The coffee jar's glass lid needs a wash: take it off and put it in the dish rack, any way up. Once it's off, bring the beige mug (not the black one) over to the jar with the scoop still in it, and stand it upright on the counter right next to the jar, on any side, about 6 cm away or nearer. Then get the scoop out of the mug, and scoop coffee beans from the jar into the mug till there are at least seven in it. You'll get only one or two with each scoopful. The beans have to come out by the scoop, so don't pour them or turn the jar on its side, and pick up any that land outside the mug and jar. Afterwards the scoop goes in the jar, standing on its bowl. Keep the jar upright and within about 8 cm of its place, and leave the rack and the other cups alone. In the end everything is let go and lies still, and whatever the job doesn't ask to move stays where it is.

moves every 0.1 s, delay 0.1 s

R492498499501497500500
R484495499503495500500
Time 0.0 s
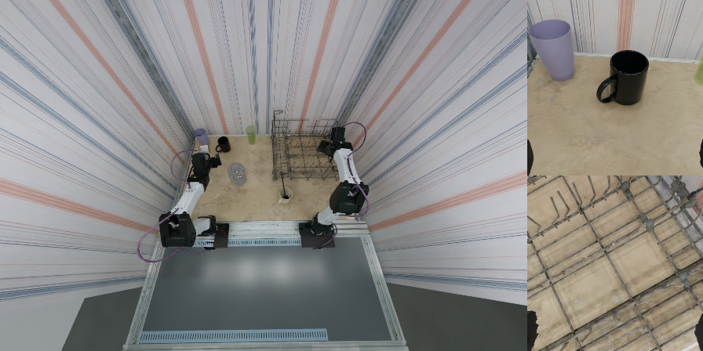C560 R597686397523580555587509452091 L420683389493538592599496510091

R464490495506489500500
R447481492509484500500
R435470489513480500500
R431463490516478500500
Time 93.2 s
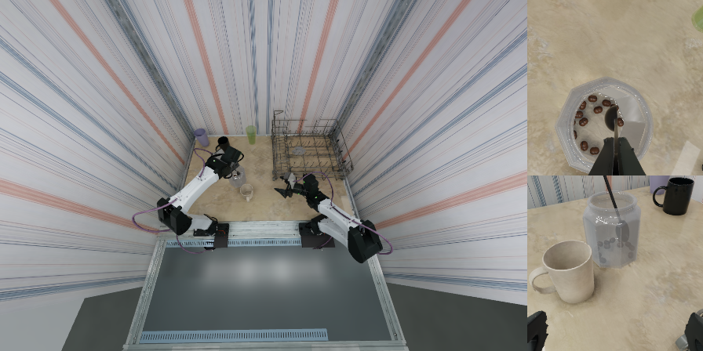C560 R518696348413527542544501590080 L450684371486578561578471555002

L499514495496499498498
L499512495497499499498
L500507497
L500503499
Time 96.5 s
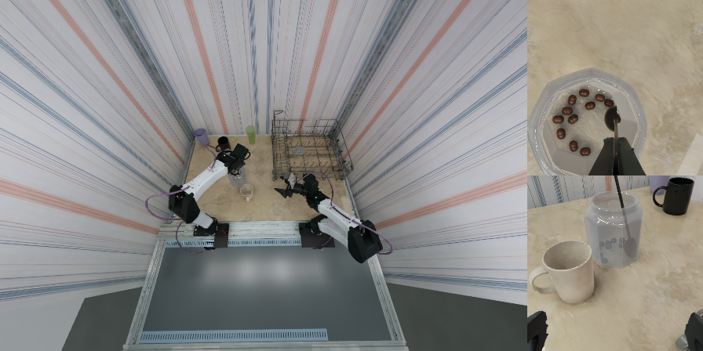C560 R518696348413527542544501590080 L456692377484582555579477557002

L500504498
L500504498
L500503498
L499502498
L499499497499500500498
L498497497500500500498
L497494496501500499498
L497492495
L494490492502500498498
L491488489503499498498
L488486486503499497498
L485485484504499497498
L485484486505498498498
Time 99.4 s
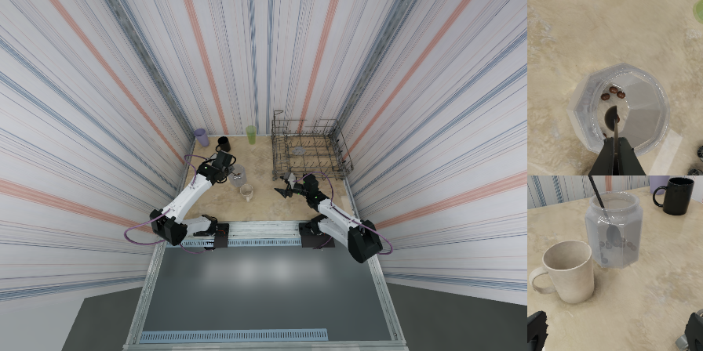C560 R518696348413527542544501590080 L446686365495579561575463554002

L498500501
L497501501
L497501501
L498500500
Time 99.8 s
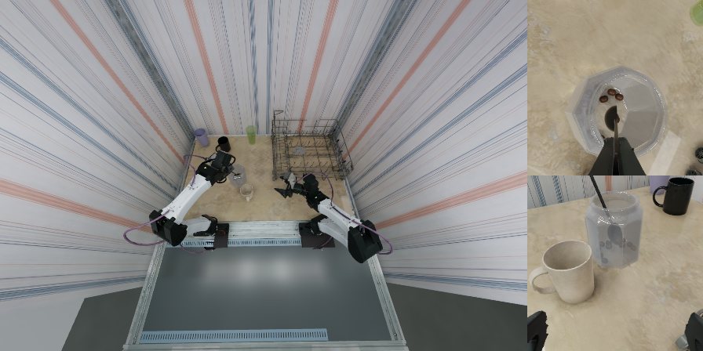C560 R518696348413527542544501590080 L446686366494578562576463554002

hold
hold
hold
hold
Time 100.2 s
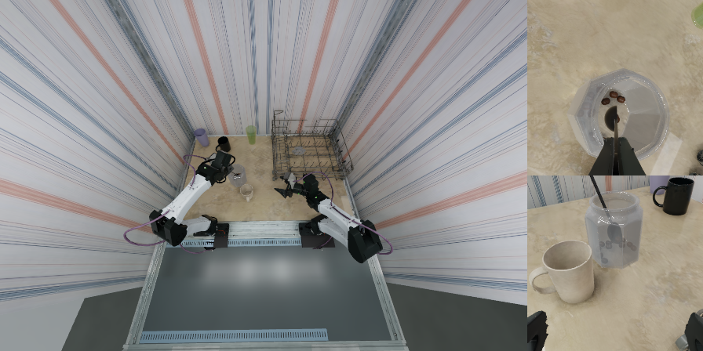C560 R518696348413527542544501590080 L445685366493578562576463554002

hold
L502497499500504499498
L502493498500509497498
L498482497503514493498
L494471496505519489498
L492463495508520488498
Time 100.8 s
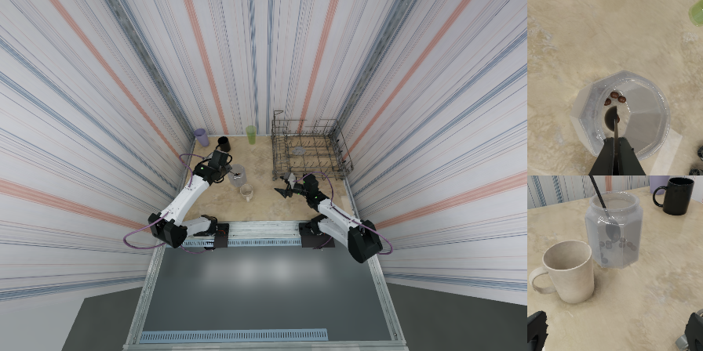C560 R518696348413527542544501590080 L441682366499577564577460549002

L494459496509521488498
L501453495509521491498
L505446494510519493498
L515453483508521495498
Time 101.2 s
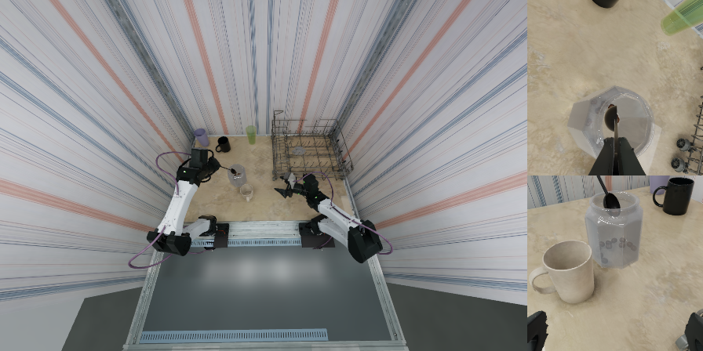C560 R518696348413527542544501590080 L435670366511570570579450537002

L520465473505521496498
L527480463502523497498
L530489458501523497498
L532498459501523497498
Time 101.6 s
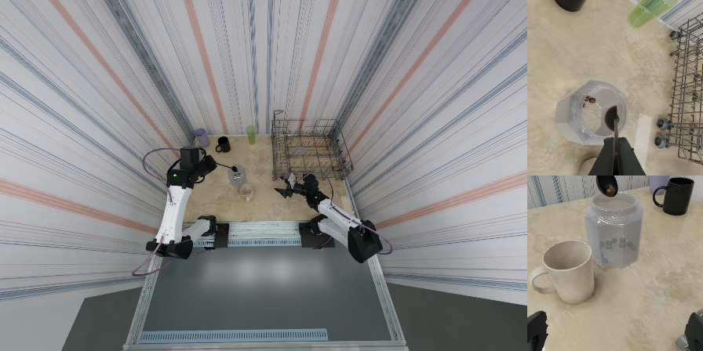C560 R518696348413527542544501590080 L437662360522566572582448523002

L533505461501523498498
L532520466499520499498
L528531471498517500498
L524533480498511504498
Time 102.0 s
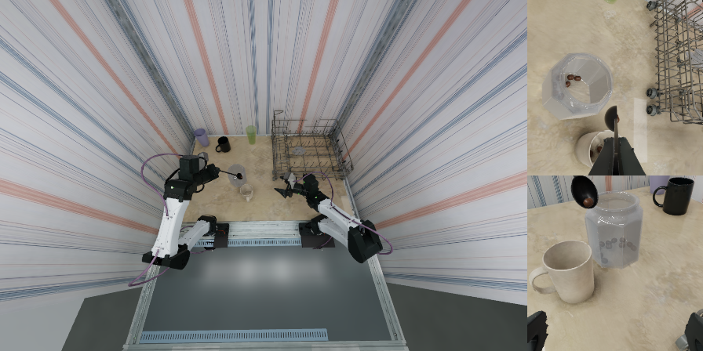C560 R518696348413527542544501590080 L445666348535566567586449505002

L519529490500506507498
L517521499502502510498
L514518504503497511498
L515511505503495513498
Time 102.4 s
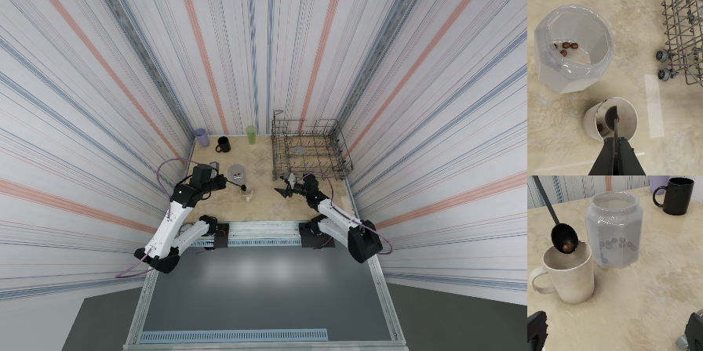C560 R518696348413527542544501590080 L452676343535571562591458497002

L516507506503494513498
L517504507502494515498
L517499506502493515498
L518493504503494515498
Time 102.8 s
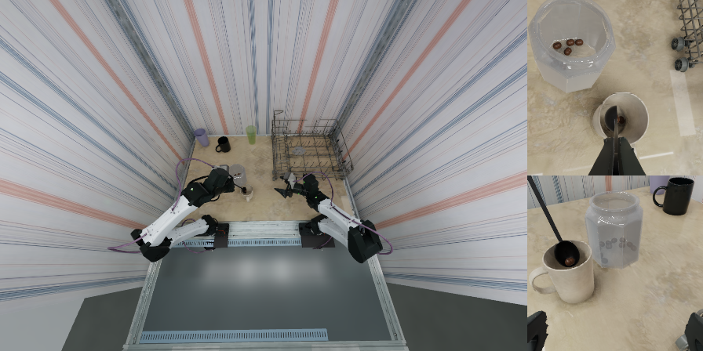C560 R518696348413527542544501590080 L460680343523575562597476494002

L517492501503494515498
L515495499502495516498
L514495498501495517498
L513497497500495517498
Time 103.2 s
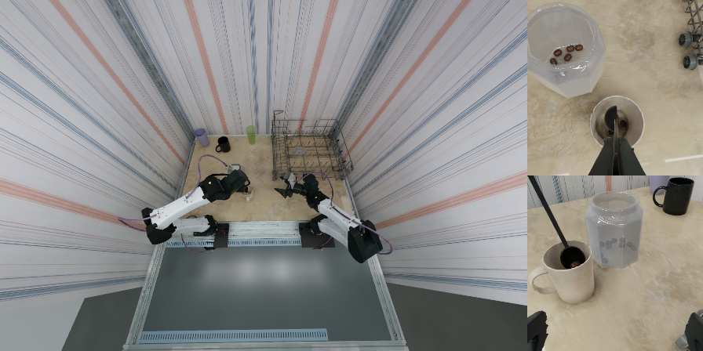C560 R518696348413527542544501590080 L468680343512576564599490493002

L512498497500495517498
L510497496500496517498
L509496495500497517498
L507492495500497514498
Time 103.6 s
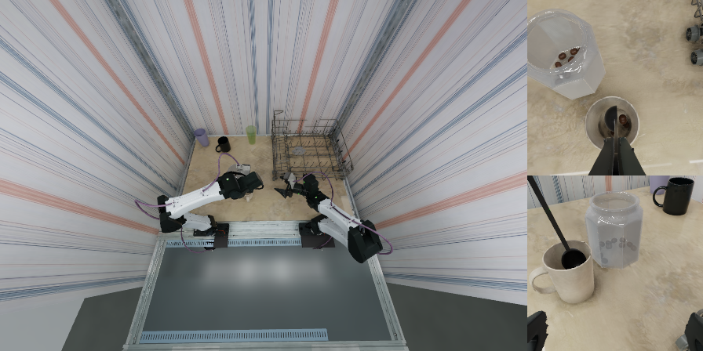C560 R518696348413527542544501590080 L476679343501577564600505493002

L504490494499498513498
L496482494499498507498
L490476494498499503498
L482469495498499497498
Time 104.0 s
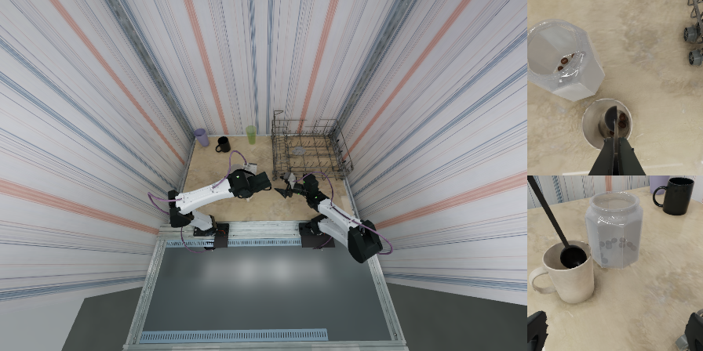C560 R518696348413527542544501590080 L480674342496576565599511493002

L478464496497499493498
L471463501497496489498
L466464505497494487498
L464470509497492486498
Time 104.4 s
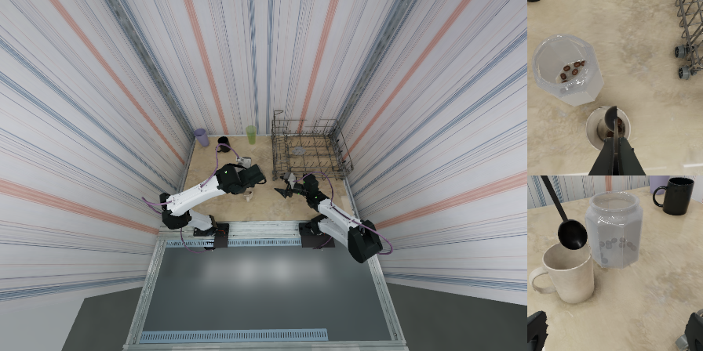C560 R518696348413527542544501590080 L475664344502575566600500497002

L465475511496491486498
L467480517497491488498
L471482521498491490498
L474487530499491493498
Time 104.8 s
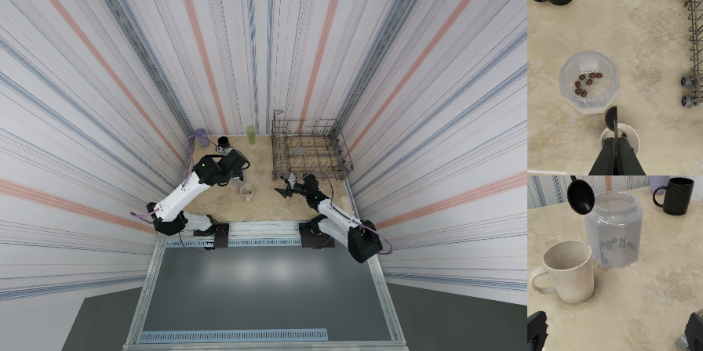C560 R518696348413527542544501590080 L462657351501575566599488512002

L477488539500490494498
L481494541500487495498
L487502540499485497498
L497511527499483497498
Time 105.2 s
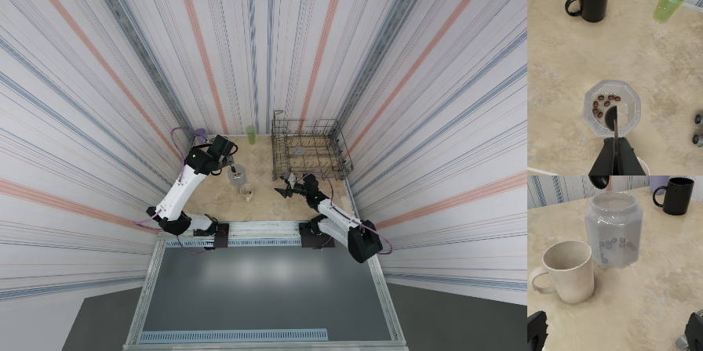C560 R518696348413527542544501590080 L450654362492575566594485530002

L502514517500480496498
L506516508501477496498
L507519505501475497498
L509523502499475498498
